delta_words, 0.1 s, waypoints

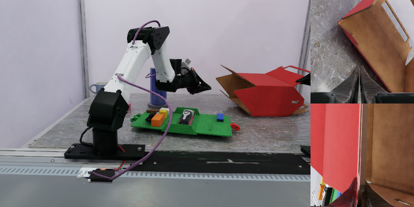R 576 158 921, -65 21 73, 41 91 10, 2. L 240 207 1046, 87 3 50, 37 -71 -60, 0. Camera 300, 0 26 96, 100 0 0

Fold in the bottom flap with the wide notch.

R right 1 down 3 near 4 tipnear 2 cw 1 tipleft 1 close 2 L down 5 tipaway 0
